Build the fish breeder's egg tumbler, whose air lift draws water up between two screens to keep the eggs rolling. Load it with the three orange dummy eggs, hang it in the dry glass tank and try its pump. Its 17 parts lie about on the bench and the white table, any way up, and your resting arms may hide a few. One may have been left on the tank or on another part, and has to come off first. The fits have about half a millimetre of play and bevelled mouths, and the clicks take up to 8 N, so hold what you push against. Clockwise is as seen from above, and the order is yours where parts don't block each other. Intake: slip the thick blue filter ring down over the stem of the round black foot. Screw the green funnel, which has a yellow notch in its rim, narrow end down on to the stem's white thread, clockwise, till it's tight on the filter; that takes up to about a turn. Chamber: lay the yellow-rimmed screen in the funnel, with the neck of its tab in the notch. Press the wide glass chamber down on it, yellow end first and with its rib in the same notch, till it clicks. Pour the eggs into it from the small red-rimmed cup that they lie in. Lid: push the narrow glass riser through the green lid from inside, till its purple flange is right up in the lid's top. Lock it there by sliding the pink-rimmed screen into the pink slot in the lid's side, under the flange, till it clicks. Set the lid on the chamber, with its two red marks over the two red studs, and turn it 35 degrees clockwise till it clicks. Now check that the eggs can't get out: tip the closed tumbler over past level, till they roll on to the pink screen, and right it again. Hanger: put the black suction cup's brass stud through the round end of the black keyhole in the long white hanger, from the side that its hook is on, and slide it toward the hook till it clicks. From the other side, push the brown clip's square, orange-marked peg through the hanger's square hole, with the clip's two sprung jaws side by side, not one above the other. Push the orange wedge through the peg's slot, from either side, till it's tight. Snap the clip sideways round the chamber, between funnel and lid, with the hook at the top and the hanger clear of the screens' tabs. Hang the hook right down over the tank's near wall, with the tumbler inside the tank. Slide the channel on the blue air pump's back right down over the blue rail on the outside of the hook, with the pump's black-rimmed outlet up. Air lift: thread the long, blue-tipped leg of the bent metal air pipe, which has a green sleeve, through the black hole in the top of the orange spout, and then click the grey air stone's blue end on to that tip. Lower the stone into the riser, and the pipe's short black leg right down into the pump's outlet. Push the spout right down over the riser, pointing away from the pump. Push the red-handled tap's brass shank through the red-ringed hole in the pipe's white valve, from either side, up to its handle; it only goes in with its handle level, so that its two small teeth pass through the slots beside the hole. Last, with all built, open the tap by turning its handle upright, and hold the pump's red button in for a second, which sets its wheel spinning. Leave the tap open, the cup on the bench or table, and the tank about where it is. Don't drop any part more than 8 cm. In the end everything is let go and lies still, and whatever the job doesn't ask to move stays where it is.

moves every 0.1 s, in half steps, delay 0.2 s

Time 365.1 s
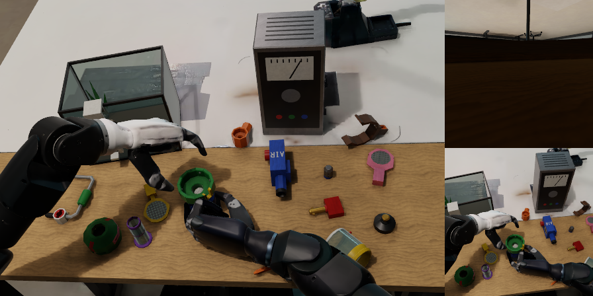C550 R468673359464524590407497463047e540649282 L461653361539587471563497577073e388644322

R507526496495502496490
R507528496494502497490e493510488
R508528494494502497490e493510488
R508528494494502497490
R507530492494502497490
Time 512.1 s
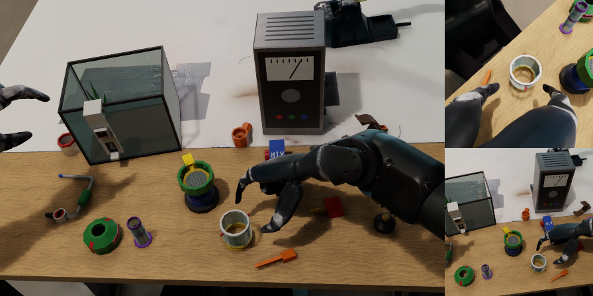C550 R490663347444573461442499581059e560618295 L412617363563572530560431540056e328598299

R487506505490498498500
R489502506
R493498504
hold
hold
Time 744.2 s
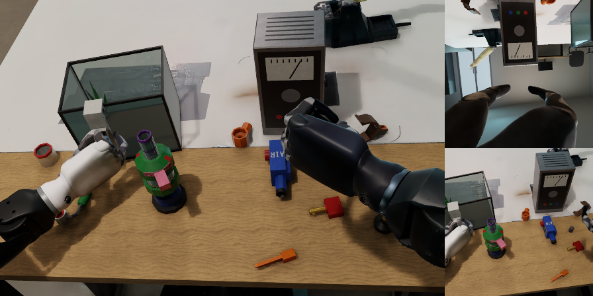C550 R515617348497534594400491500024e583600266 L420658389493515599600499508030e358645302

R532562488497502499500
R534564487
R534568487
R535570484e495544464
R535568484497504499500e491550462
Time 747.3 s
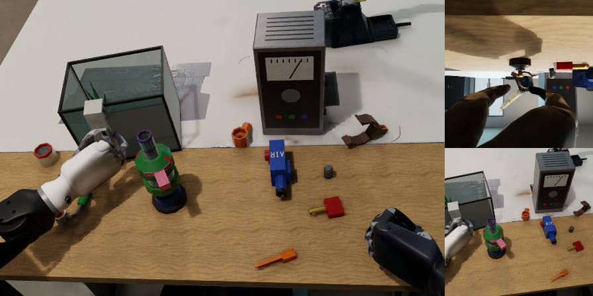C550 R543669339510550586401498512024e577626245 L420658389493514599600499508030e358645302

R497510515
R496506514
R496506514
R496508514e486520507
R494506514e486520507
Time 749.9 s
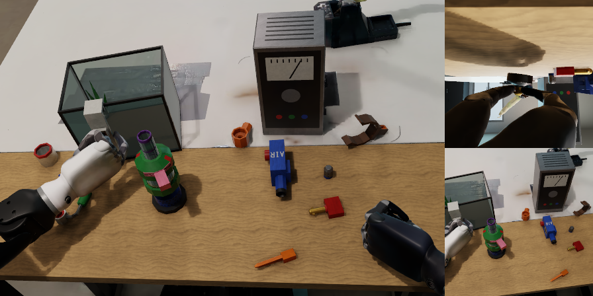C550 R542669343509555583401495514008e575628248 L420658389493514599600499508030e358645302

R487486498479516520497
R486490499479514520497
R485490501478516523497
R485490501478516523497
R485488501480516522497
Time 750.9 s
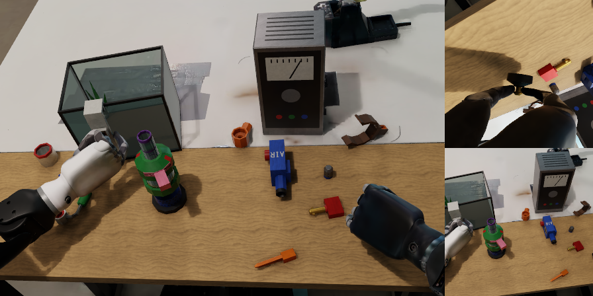C550 R535668340499588548418472550008e578623253 L420658389493514599600499508030e358645302

R484492504478516523497e506482524
R483492502478516523497e507480526
R488490504479516520497
R489490506479518520497
R488492504477518521497
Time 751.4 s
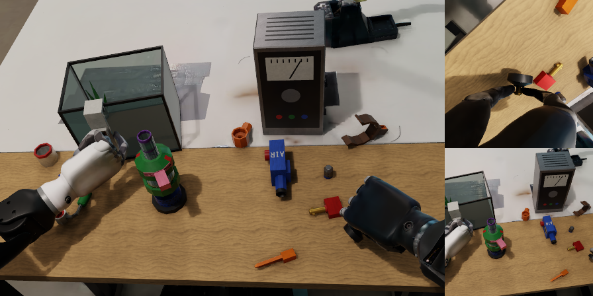C550 R531668339486595527432470568008e578621257 L420658389493514599600499508030e358645302

R487492505478518523497
R488494507478518523497
R487496505478518523497e499494519
R487496505478518523497e499494519
R490496503477518521497
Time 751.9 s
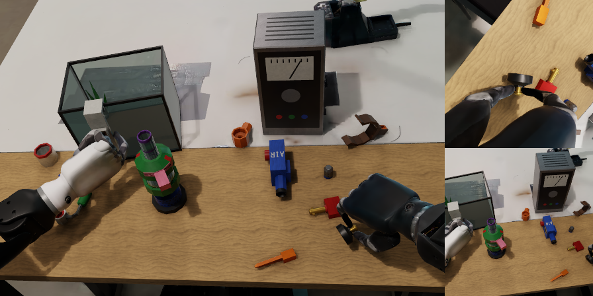C550 R528668339468594509450475583008e577622261 L420658389493514599600499508030e358645302

R490498503475518522497
R485498501475518522497
R486498503475518522497
R486498503478516523497
R488498502479516520497
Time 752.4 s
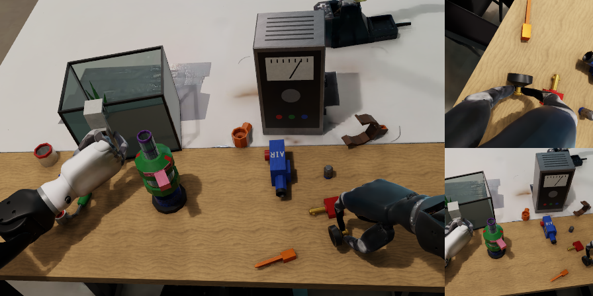C550 R525669338449586493467488594008e576622264 L420658389493514599600499508030e358645302

R492498502484512513497
R492498502485512515497
R489498501482514518497
R492500502485512515497
R494500501489508508497
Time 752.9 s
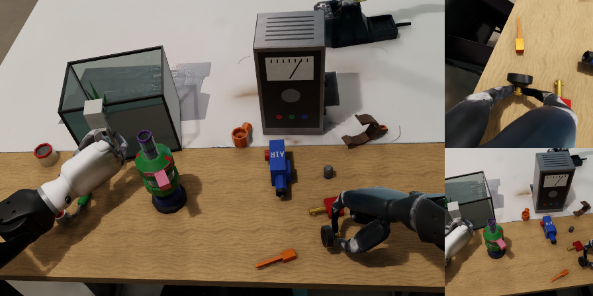C550 R522669338435575486479500598008e574624265 L420658389493514599600499508030e358645302

R498498501496504505497
R501496502
R501496502
R501496502
R501496502
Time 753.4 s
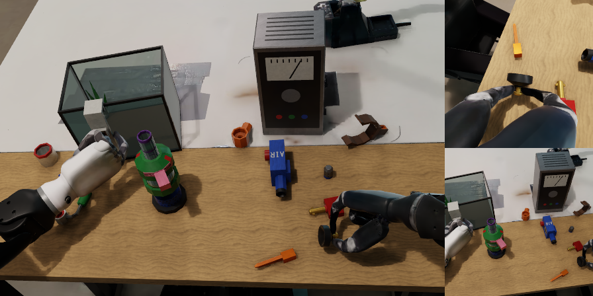C550 R522670338432572485483504598008e573625266 L420658389493514599600499508030e358645302

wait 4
R500502500
R500506500
R499514498
R498518496
R496516497
R498516496
R498518496
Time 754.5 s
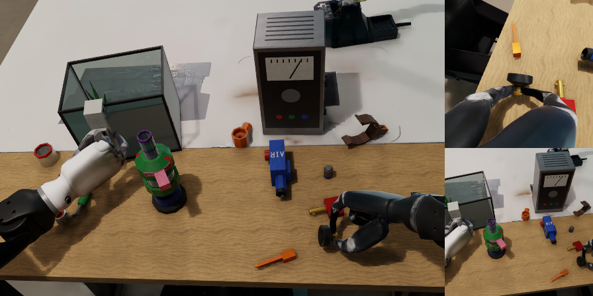C550 R522671338432571485483504598008e573626266 L420658389493514599600499508030e358645302

R498520496499498498497
R498516496
R499512498
R499508498
R499506498
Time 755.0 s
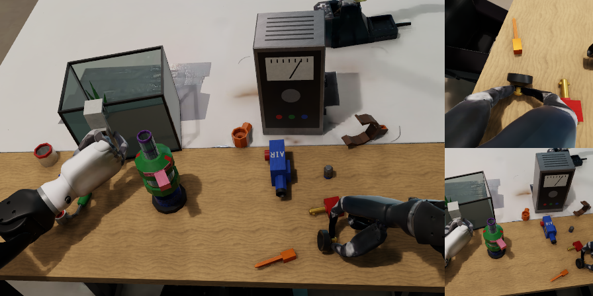C550 R522674338432572485482504598008e572627266 L420658389493514599600499508030e358645302

R499506498
R499504498
R499504498
hold
hold
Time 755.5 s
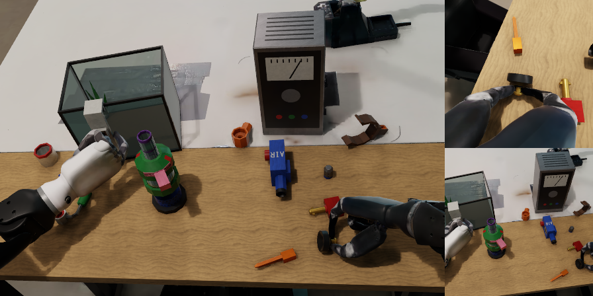C550 R522674338432572485482504598008e572628266 L420658389493514599600499508030e358645302

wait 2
R500502500499500498526
R499502498499500498526
R499502498500500500515
R502502499500500500505
hold
R502496504
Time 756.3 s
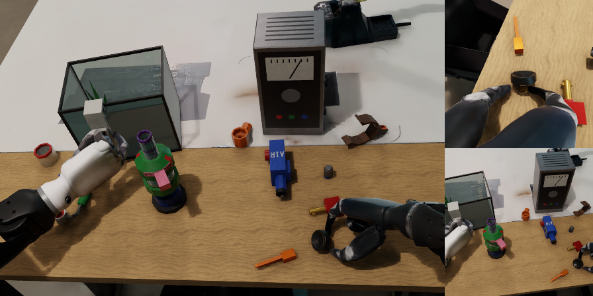C550 R521675338432572484482505598023e572628266 L420658389493514599600499508030e358645302

R501496502
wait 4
R504492503
R508486503
R516472505
R523462506
R522464507
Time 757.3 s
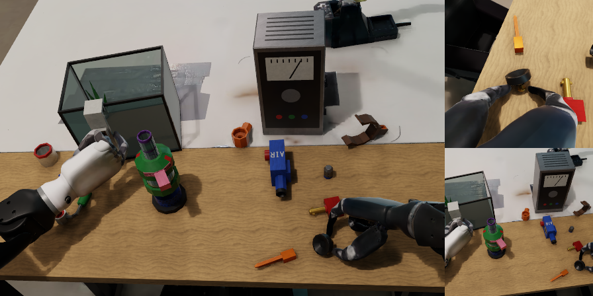C550 R523673338432572484482505598023e573627266 L420658389493514599600499508030e358645302

R517472507
R509484504
R504492503
R500496500
hold
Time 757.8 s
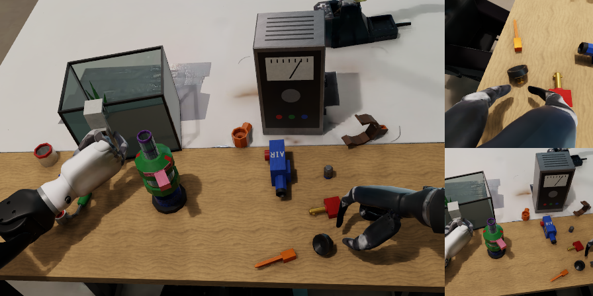C550 R526668339433572485482504598023e575623266 L420658389493514599600499508030e358645302

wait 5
R500500500501498497500
R499500498504496495500
R496498497512488489506
R496500497518482486506
R494498497521480484507
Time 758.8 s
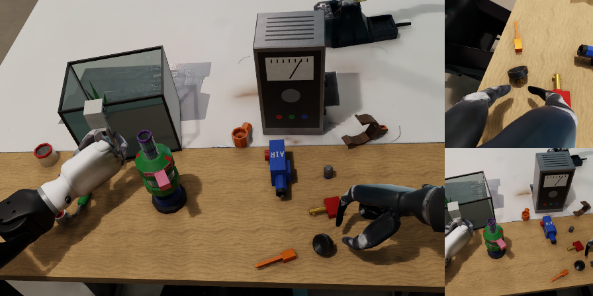C550 R525667339436575485479501598025e575623266 L420658389493514599600499508030e358645302

R494498497522480482506
R493498495524478481507
R493498495525478482506
R492498493523478483507
R492500493522478482505
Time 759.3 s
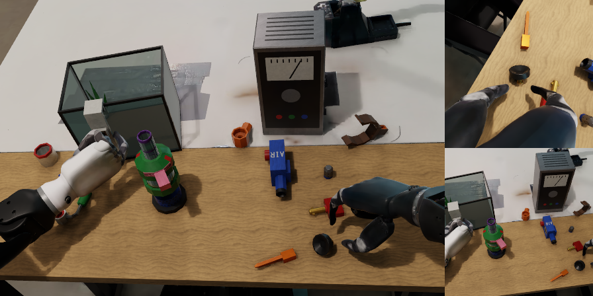C550 R524666338451587491460487591032e576621265 L420658389493514599600499508030e358645302

R492502493522478482506
R492500493520478483506
R493500490520478483507
R492500493523478483506e511480499
R491500491523478483506e512478501
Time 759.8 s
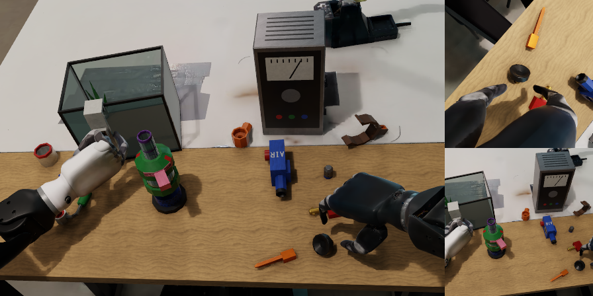C550 R522666337465594500443479579038e577620264 L420658389493514599600499508030e358645302

R496498493521478480505
R496494497524478481500
R491496496523478483500
R491500491519478485500
R491502491519480485500e507476505
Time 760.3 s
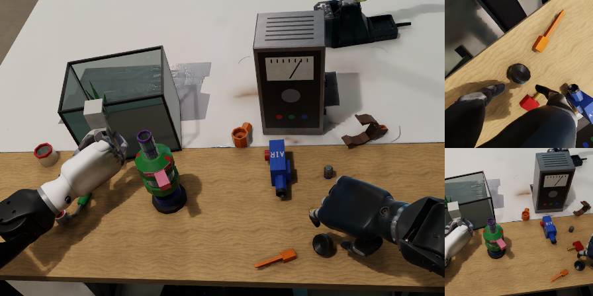C550 R520665335481597516424475560042e579617264 L420658389493514599600499508030e358645302

R494502492514486488500e509474509
R501498497509490491500
R503494505507496496500
hold
hold
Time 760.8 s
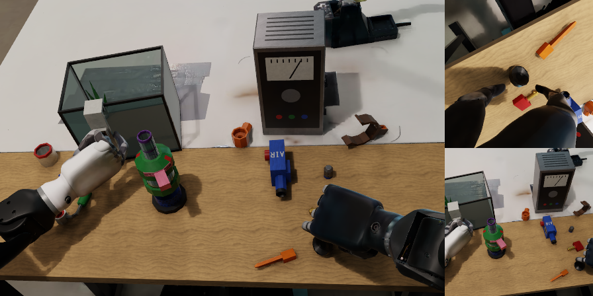C550 R519665334487596524416476548042e580614264 L420658389493514599600499508030e358645302

hold
R499502498498502501500
R499502498497506504500
R499500498495514507500
R499502498492520511500
R501504497489524513500
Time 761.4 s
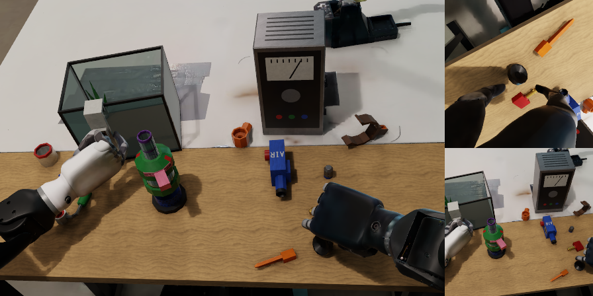C550 R519665334485596524418474552042e580614264 L420658389493514599600499508030e358645302

R500506496487526514500e499508494
R498504496488526515500
R497504495488526515500
R497506495488528515500
R497504495488528515500
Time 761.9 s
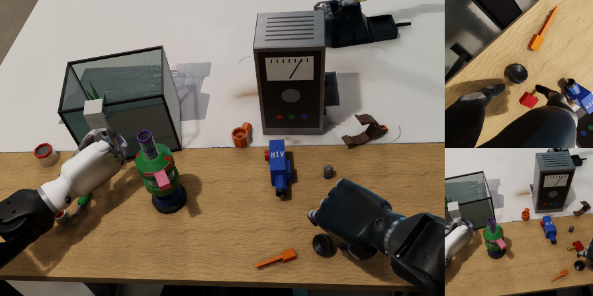C550 R519665335479596520436471571042e579616262 L420658389493514599600499508030e358645302

R496506493488526515500
R496506493488526515500
R495506496488526515500
R495504496488526515500e480544483
R495504496488526515500e475552479
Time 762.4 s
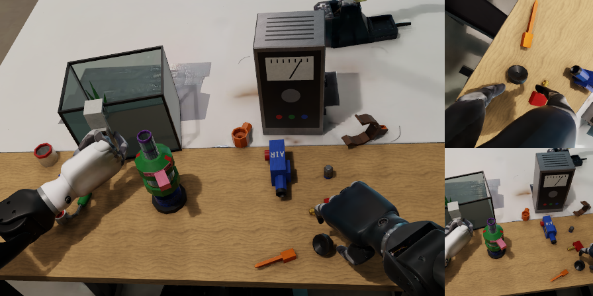C550 R520665335472594518459471587042e577621260 L420658389493514599600499508030e358645302

R492508493487528518500
R491510491489524517500
R492506493490522516500
R495504494492516511500e467552481
R492506493494510510500
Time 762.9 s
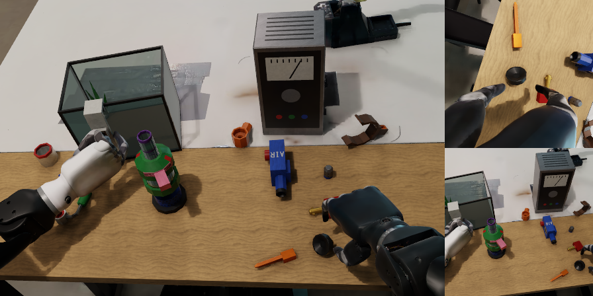C550 R521664335465592517483476595042e573629258 L420658389493514599600499508030e358645302

R490508494495504507500
R495506496e488516495
R498502496e491514496
R496504497
R496504497
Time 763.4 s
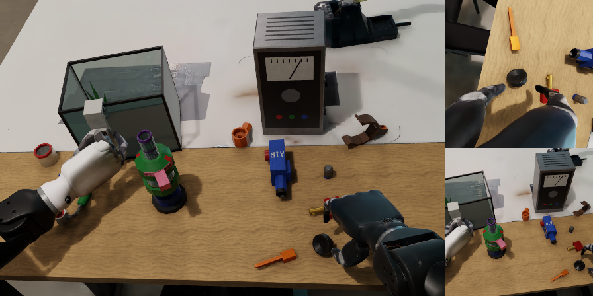C550 R520665335462591517488477597042e569635256 L420658389493514599600499508030e358645302

hold
hold
hold
hold
hold
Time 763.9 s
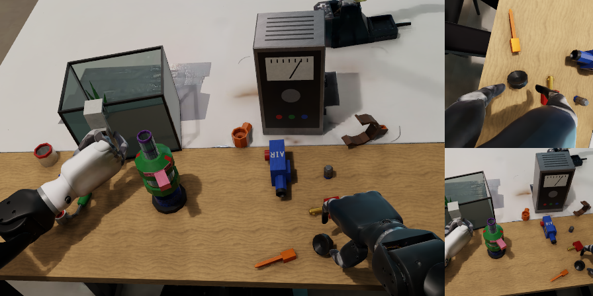C550 R519665335461591516488478597042e569636256 L420658389493514599600499508030e358645302

hold
R500504500
R498508501500496500500
R495518503500490500500
R495522503500490500500e477530490
R495518503500492500500e471536488
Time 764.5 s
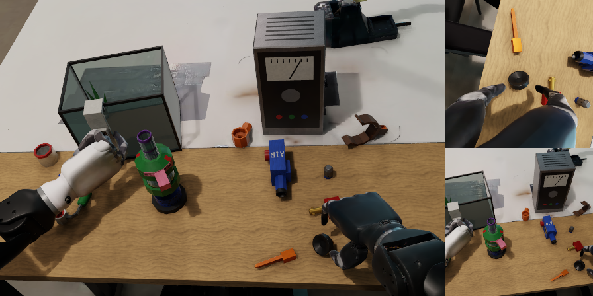C550 R519666335461591515484477596042e568637255 L420658389493514599600499508030e358645302

R491518500500496504500
R491518500499494503500
R496516502498494501500
R497512504500494500500e488512499
R495512503501494502500e486514499
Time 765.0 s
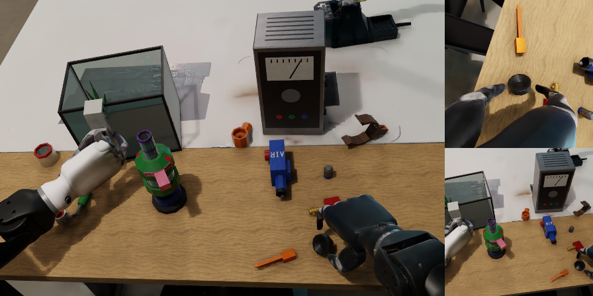C550 R518671335461591512478478595042e565641254 L420658389493514599600499508030e358645302

R493510504501494502500
R497508499
hold
R499498503501500502460
R499498503501500502460
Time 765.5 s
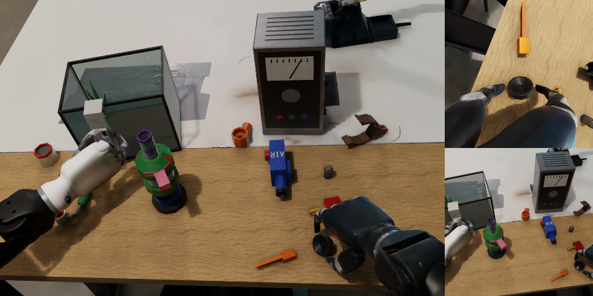C550 R518673335460591511474478594042e563642254 L420658389493514599600499508030e358645302

R499500503500500500472
R498498501500500500472
R500500500500500500472
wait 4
R498490501 L500492500
R500482500 L500482500
R500460504499502503490 L500462500
R501444511498502505490 L500440500
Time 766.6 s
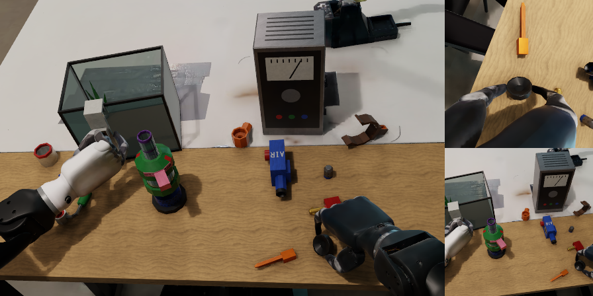C550 R517672335460591510474478594034e563642254 L420658389492515599600499508030e358645303

R498430526496502514490 L504424498
R495426539491504521490 L501422497
R494426548489506526490e489492560 L503432489500502496490
R491428552486506530490e483496563 L507438483497504490490
R480434549486506534490 L515442481492508480490
